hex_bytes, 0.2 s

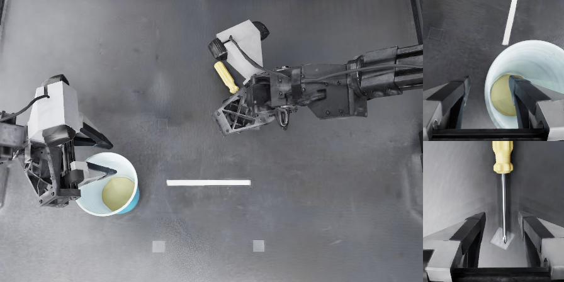R 67 671 261, -15 96 24, 87 1 49, 32. L -158 588 147, 64 77 5, 22 -12 -97, 38. Camera 691, 0 96 28, 100 0 0

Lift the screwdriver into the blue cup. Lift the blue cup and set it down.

7FB8038247F97F87FE7158038017FD800800800575
